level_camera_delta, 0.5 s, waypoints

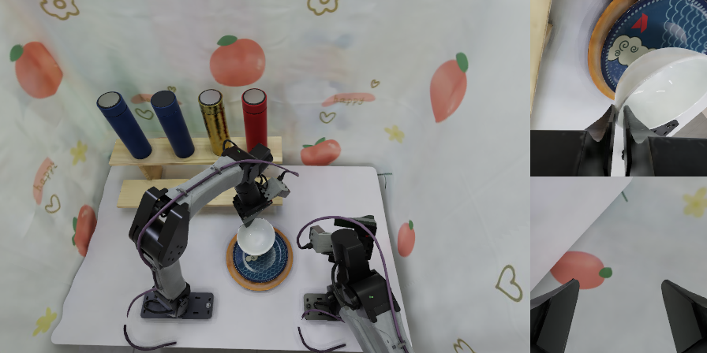R 266 768 294, 27 52 81, 4 -84 53, 86. L -60 822 348, 21 96 -18, 42 -26 -87, 8. Camera 927, -1 85 52, 100 1 0

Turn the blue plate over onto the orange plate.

R481486518512491510501 L505523470482500504492
